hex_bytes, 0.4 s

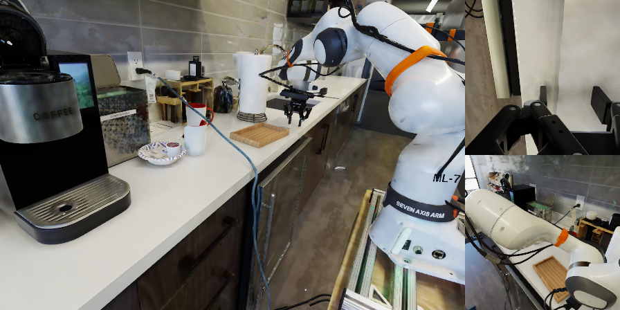R 339 362 1243, 0 100 0, -82 0 58, 52. Camera 375, 2 41 91, 100 -6 0

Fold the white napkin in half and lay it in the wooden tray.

80080080080080080069C
